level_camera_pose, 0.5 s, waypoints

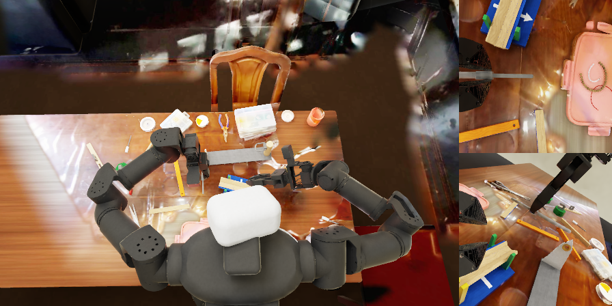R 82 1161 282, -85 52 5, 46 69 56, 23. L -121 1181 301, 7 97 -23, -100 6 -4, 12. Camera 1325, 0 94 33, 100 0 0
R520790321415552505546569556023 L470795325507597477400506496012

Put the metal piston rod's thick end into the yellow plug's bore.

R513786325405529505530593521023 L492790319515599496413515546000
